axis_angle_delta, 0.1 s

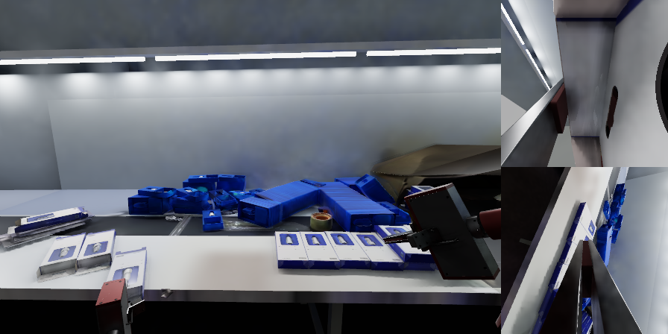R 558 -314 176, 71 50 -50, 41 29 87, 0. L 611 324 17, 94 35 -1, -1 0 -100, 28. Base. Camera 70 0 432, 98 -1 -18, -1 -100 -1

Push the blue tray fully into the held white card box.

right position: 0.0 0.0 0.0
left position: 0.0 -0.1 1.7; rotation: 0.03 0.08 -1.00 3.9; gripper: 2.4
base: 0.0 0.0 0.0
